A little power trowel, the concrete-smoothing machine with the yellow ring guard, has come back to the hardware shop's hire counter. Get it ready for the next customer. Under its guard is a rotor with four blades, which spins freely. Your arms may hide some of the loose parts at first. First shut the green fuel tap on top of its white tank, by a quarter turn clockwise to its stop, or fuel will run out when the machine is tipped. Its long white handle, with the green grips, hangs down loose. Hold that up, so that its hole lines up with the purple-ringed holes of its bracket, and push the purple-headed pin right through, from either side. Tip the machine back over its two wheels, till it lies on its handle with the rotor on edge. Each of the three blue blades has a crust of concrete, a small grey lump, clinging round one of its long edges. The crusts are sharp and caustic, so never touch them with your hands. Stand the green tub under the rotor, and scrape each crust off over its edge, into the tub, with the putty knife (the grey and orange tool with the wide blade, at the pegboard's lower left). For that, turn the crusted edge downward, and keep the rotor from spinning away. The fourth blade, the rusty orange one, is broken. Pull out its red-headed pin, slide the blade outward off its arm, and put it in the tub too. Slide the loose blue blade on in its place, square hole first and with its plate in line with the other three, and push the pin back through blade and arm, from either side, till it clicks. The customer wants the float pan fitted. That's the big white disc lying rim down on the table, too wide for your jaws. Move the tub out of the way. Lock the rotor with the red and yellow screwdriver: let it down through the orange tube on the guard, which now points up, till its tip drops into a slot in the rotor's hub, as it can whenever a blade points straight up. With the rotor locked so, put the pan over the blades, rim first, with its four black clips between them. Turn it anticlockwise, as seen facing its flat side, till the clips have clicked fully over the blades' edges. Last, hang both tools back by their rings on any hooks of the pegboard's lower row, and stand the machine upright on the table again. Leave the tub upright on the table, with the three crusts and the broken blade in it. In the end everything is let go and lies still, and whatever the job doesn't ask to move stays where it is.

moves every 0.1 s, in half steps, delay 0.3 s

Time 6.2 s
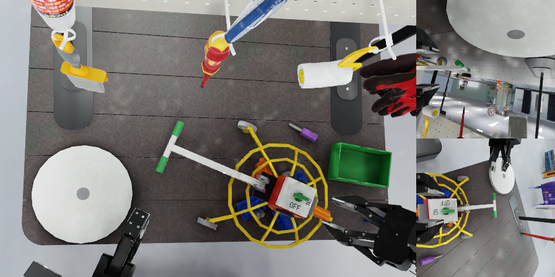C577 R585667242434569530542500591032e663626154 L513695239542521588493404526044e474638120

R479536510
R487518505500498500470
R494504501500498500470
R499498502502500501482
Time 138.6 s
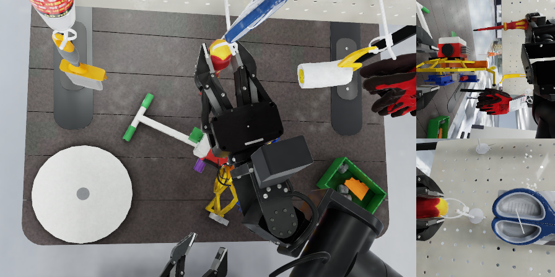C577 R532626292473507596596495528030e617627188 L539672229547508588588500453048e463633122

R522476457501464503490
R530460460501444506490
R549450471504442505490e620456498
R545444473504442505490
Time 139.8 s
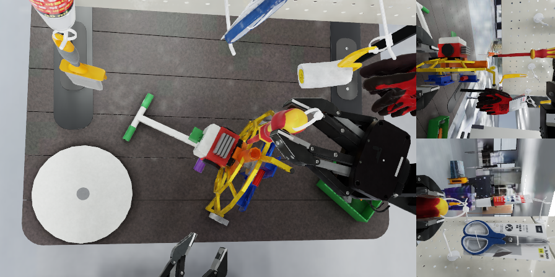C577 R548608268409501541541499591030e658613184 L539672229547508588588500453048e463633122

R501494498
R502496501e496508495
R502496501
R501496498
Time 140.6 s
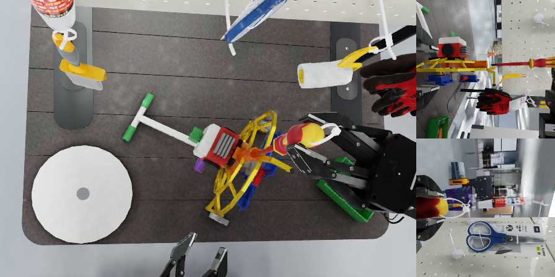C577 R550609265409501541541499591030e661613180 L539672229547508588588500453048e463633122

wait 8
R502504494501500503490
R502508489502500504490
R501520491
R501524496
R501530498
R498532499
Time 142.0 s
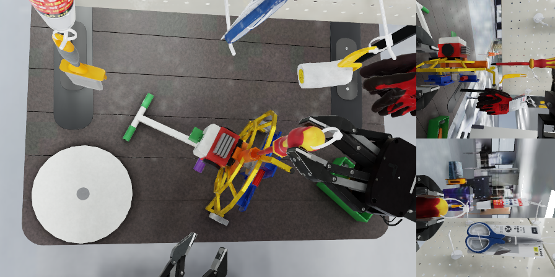C577 R551609264409499541541498591030e661614179 L539672229547508588588500453048e463633122

R498546499
R498558499
R499566497
R499562497
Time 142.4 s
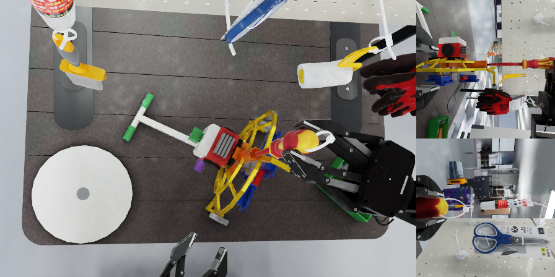C577 R551616264409498541541498591030e659617178 L539672229547508588588500453048e463633122

R499542497
R498532499
R498530499
R498524496
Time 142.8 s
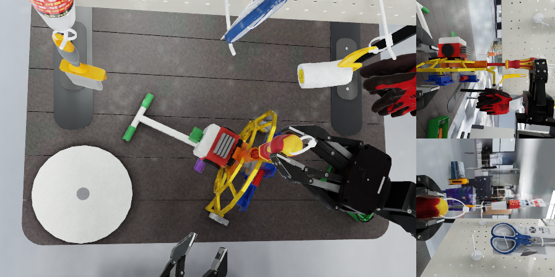C577 R551626264409499541541499591030e657620176 L539672229547508588588500453048e463633122

R498520496
R498520499
R498524499
R499522497
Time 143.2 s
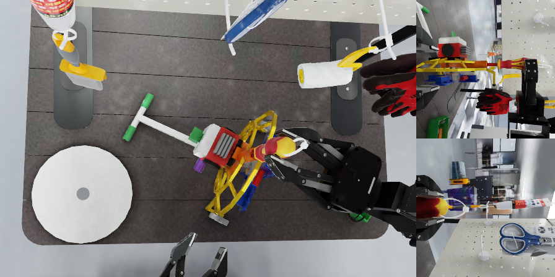C577 R551630264409499541541498591030e656621176 L539672229547508588588500453048e463633122

R499518497
R499518497
R497518498
R497518498
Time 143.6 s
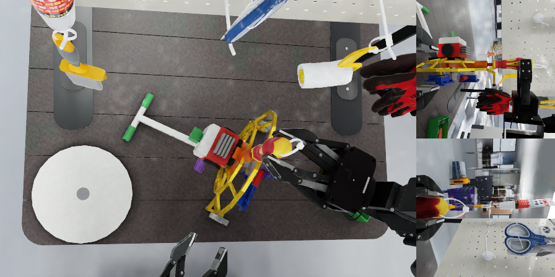C577 R551633264409499541541498591030e655623175 L539672229547508588588500453048e463633122

R498514496
R499508497e496508492
R498506496
R499504497
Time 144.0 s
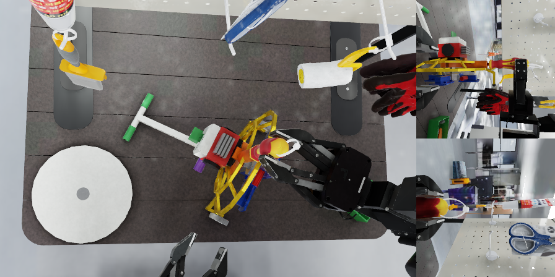C577 R551635264409499541541498591030e654623175 L539672229547508588588500453048e463633122

R499506497
R499506497
R499504497
R499504497
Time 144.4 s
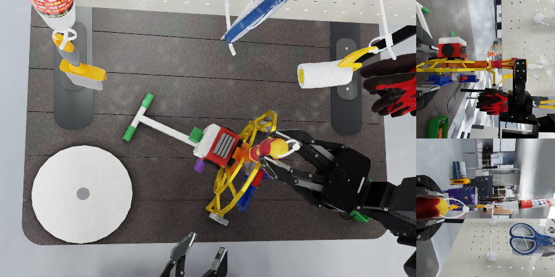C577 R551636264409498541541498591030e653624174 L539672229547508588588500453048e462632122

R499506497
R499506497
R499506497
R499504497
R499504497
R498504499
R498504499
R499504497
R499504497
R498504499
R498504499
R499504497
R499504497
R498504499
R498504499
R499504497
R499504497
R498504499 L472510502488494504500
R498504499 L442520506475488507500
R499504497 L411524509465482512500
R499504497 L398526510457478514500
R498504499 L395526518457478514500
R498504499 L401528524458478512500
R499504497 L403534535459478513500
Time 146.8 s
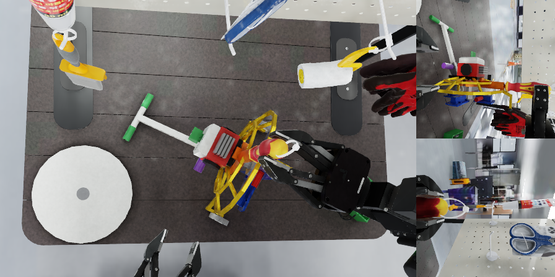C577 R551636264409498541541498591030e653624174 L522679231534535587594495466048e455627122

R499504497 L405534546459478513500
R498504499 L410534553461478514500
R498504499 L417532557464478514500
R501504498 L437524546474484509500
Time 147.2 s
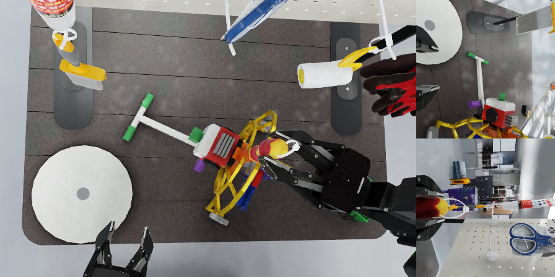C577 R551636264409498541541498591030e653624174 L505687235518562576598494481048e449623127

R499504497 L452514538481488506500
R498504499 L476510517489494502500
R498504499 L492498512
R501504498
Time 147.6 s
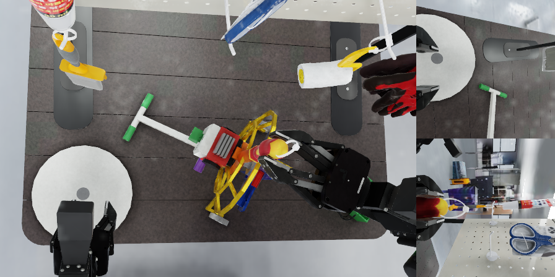C577 R551636264409498541541498591030e653624174 L489695243502582558600500496048e452627141

R499504497
R498504499
R498504499
R501504498
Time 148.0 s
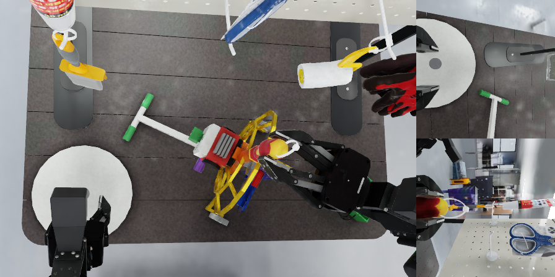C577 R551636264409498541541498591030e653624174 L488695245502582557600500496048e453628144

R499504497
R498504499
R498504499
R499504497
R499504497
R498504499
R498504499
R501504498
R499504497
R498504499
R500504500
R501504498
R499504497
R498504499
R500504500
R499504497
R499504497
R500504500
R498504499 L498510530500498500500
R499504497 L494518561
R499504497 L500526592500496500500
R498504499 L497532607500494500500
R498504499 L501530608
R501504498 L497526603500496500500
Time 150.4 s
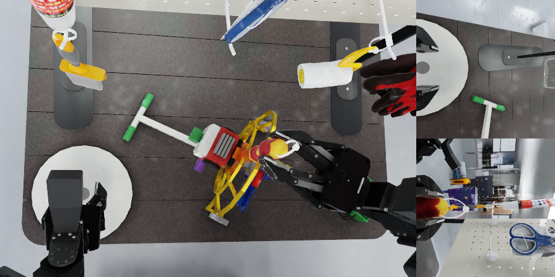C577 R551636264409498541541498591030e653624174 L485699256500582557600501499048e457629153

R499504497 L501524573
R498504499 L507524543
R500504500 L505532518
R501504498 L507536505
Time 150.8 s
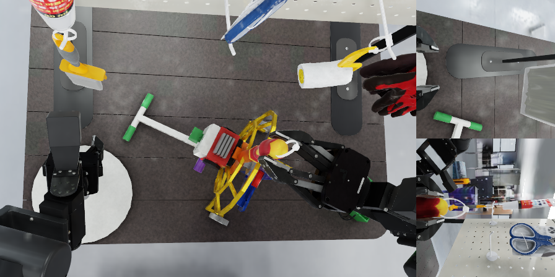C577 R551636264409498541541498591030e653624174 L484705275499582558600500502048e466630168

R499504497 L506524487
R498504499 L509508477
R500504500 L507500466
R501504498 L502500455
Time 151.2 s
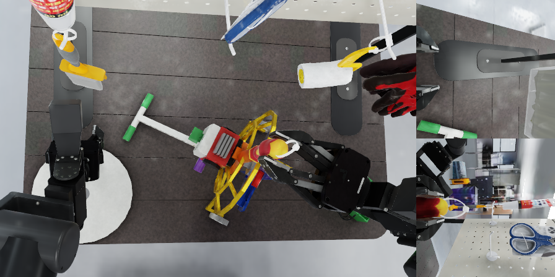C577 R551636264409498541541498591030e653624174 L484711276498582557600501502048e469630171

R499504497 L504502449
R498504499 L504504445
R500504500 L505504447
R499504497 L504504452
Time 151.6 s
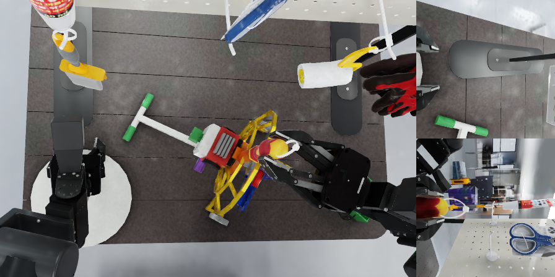C577 R551636264409498541541498591030e653624174 L485711270499582558600501502048e467631166

R499504497 L505502472
R500504500 L504500491
R500504500 L503476499501498498500
R499504497 L503452502502496497500
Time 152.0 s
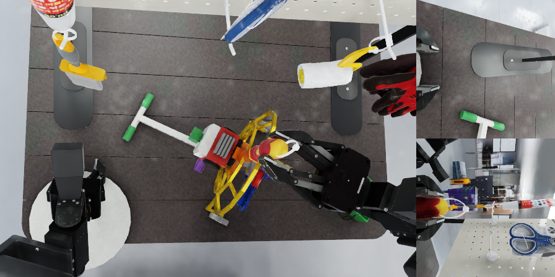C577 R551636264409498541541498591030e653624174 L485711260499582557600501502048e463632157

R499504497 L508452471513480487500
R500504500 L513464439523466477500
R498504499 L521484403523460470500
R499504497 L521480398527456468500
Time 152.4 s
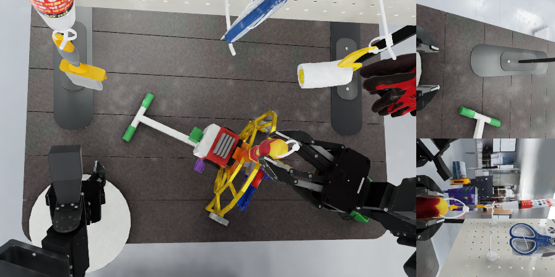C577 R551636264409498541541498591030e653624174 L485703260497578562600497509048e463633149

R501504498 L519480394528454466500
R500504500 L519480394527454468500
R498504499 L520478397527456468500
R499504497 L520478400525456467500
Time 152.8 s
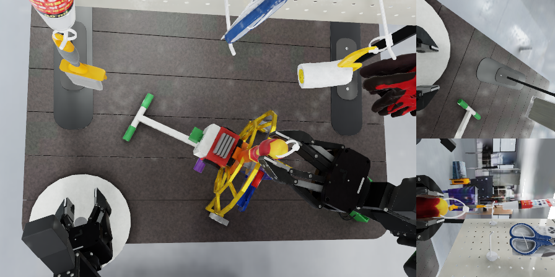C577 R551636264409498541541498591030e653624174 L488697241492565576589470535048e470635122

R501504498 L515484415521462473500e552474424
R500504500 L515490433516472480500e526476452
R498504499 L514498466508488488500
R499504497 L512506486499496494500
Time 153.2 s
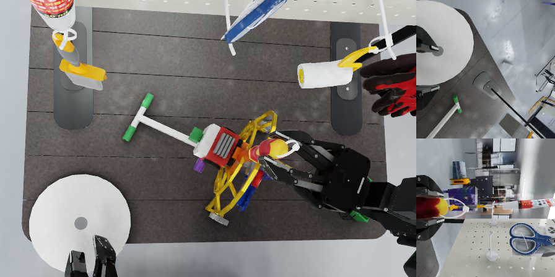C577 R551636264409498541541498591030e653624174 L490692225480552583568446550048e484633101

R501504498 L504500501
R500504500 L504500501
R498504499 L504500501
R499504497 L504500501
